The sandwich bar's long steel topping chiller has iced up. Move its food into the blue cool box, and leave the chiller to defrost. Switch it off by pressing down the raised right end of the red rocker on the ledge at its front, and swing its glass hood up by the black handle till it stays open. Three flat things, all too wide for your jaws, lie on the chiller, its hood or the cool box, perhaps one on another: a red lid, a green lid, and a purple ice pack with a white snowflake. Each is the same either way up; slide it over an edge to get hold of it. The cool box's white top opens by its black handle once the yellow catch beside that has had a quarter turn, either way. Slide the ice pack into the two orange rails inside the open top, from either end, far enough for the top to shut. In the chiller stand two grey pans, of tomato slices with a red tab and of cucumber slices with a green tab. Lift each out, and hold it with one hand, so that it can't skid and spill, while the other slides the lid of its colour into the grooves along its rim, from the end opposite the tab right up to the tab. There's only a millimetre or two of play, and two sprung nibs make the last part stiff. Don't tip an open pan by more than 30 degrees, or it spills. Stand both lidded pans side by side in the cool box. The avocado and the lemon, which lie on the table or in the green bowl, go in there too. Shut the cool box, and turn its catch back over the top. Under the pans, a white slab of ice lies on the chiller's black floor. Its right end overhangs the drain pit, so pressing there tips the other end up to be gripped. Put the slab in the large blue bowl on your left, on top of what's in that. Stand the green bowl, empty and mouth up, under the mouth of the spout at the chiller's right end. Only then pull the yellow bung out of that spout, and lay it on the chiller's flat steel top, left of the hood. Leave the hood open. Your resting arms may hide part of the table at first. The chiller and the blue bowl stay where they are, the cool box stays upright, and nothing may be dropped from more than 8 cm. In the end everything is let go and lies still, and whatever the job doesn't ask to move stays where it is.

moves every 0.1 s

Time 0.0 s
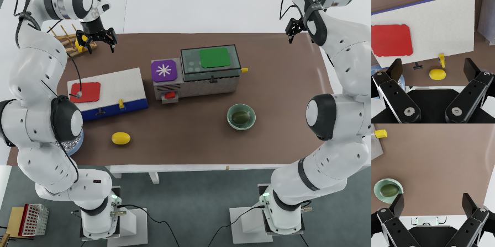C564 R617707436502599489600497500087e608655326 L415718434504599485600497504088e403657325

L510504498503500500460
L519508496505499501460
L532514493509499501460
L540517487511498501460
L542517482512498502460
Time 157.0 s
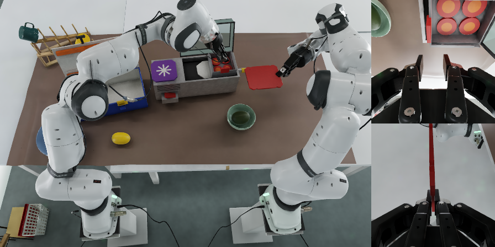C564 R592717404424499436500600498007e620669352 L545731439550586507488500599032e420679358

R499497498 L506517495
R499498498 L506518495
R499498498 L506518495
R499499498 L506515495e505498496
R499499498 L505512495e505497495
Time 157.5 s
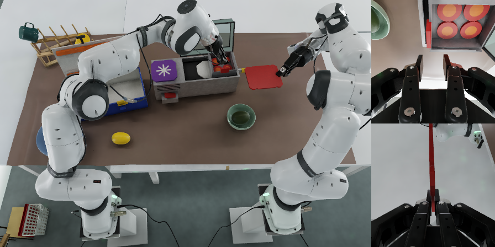C564 R592717404424499435500600499007e620669352 L545735439550586507488500599032e420679358

R499499498 L505509495
R499499498 L505506494
R499499498 L504504494
R499500498 L504504494
R498501499 L503504494
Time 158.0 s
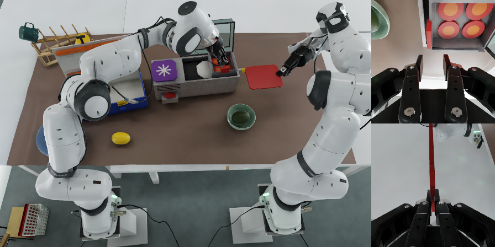C564 R592716404424500435500600499007e620669352 L547736439551586506488500599032e421679358

R498501499 L500502495
R498501499 L499500496
L497499498
L498499499
hold
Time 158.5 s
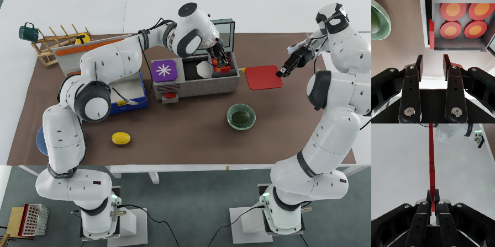C564 R591716403424499435500600498007e620668352 L547736438551586506489500599032e421678357

hold
hold
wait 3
L497510501
L494520500
L494528500
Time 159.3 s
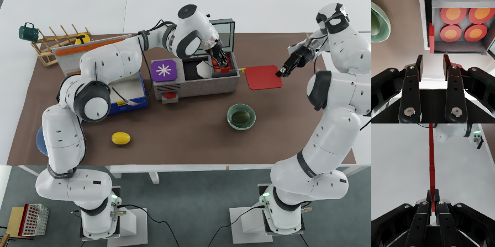C564 R591716403423500436501600499007e620668351 L546738438550586506489499599032e421678357

L496532500
L502529500
L508525500
L510516501
L509509501
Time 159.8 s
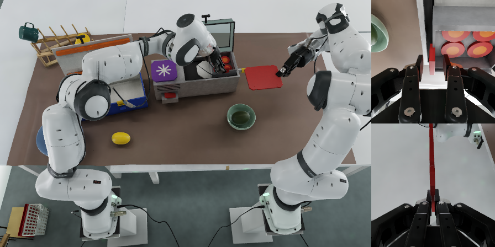C564 R591716403423500436501600499007e620668351 L545748437550586506488500599032e420679358

L508504502
L507502502
L506501502
L506501502
L506501503501501500468
L505501503501501500468
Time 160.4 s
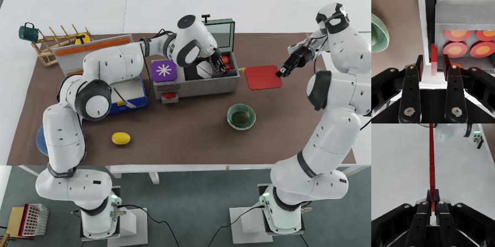C564 R591716403423500436501600499007e620668351 L546749437551586505489500599024e421680359

L503501504501501500469
L502500505501501500483
L501499504500500500491
L500499503500500500491
L499499503500500500491
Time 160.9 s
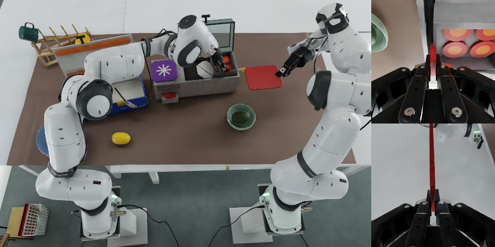C564 R591716403423500436501600499007e620668351 L547749437551586505490500599009e421680359

L499499503
L499499503
L499499503
L499500503
L499500503
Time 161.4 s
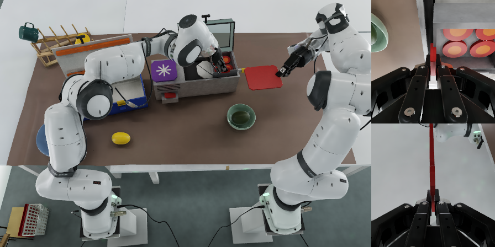C564 R591716403423500436501600499007e620668351 L547749437551586505490500599009e421681360

L499500503
L498500503
L498500503
L498492502
L499485502
L499477501
L499471500
L499462495
L499455491
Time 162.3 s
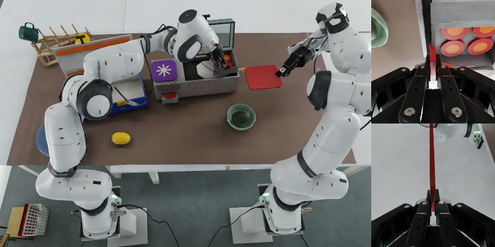C564 R591716403423500436501600499007e620668351 L547743439551586505490500600009e422680359

L497447487500500500491e500480479
L495444481500502501491e499477476
L496456477
L490465470499509501491
L484473465498516500491
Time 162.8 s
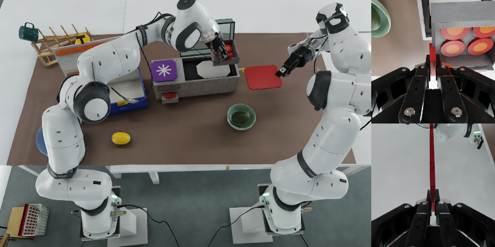C564 R591716403423500436501600499007e620668351 L546729439551586507492497600009e422677356

L476482462497523500491
L470486463497526500491
L468490462497527500491
L469491460497527499491
L472492458497528499491
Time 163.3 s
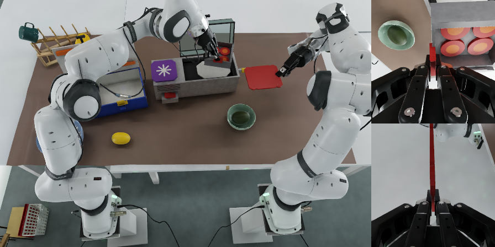C564 R591716403423500436501600499007e620668351 L534725432549586490525497597009e415675356

L473494456498528499491
L474495456497528499491
L475495455497528499491
L475495456497528499491e491491490
L476493456496529498491
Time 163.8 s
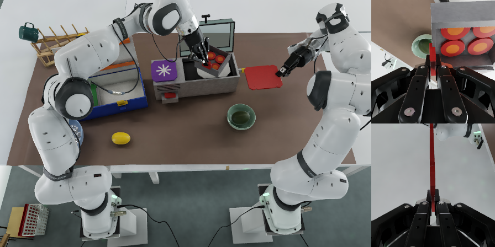C564 R591716403423500436501600499007e620668351 L523725425543587476553497584009e410675356

L477492457496529498491
L477489458496529498491
L477487459496529498491
L477487460496529497491
L477488462497529497491
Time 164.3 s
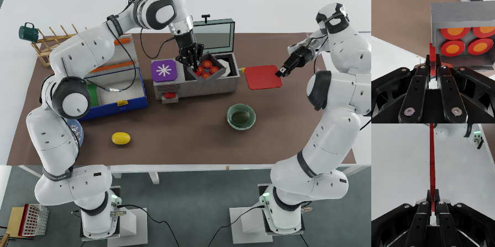C564 R591716403423500436501600499007e620668351 L510724416530587461581498558009e408674356

L476489463497529498491
R491501503500500499493 L475490464498529499491
R482501505501500498493 L475491465498529499491
R468501508501500496493 L478491467498526499491
R458501508501500495493 L480492469498524499491e501492491
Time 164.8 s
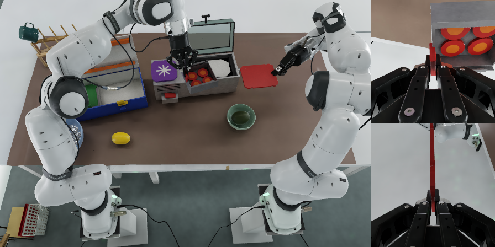C564 R586717406423501436502600499007e618668352 L500722408516586452596498529009e407675357

R463500505501499496493 L486492473499519499491e501492491
R463499502502499496493 L488493475499516500491
R467498500502500497493 L489493477500514501491
R475497499502501497493 L491493478500511501491
R478497496 L495493480500508501491
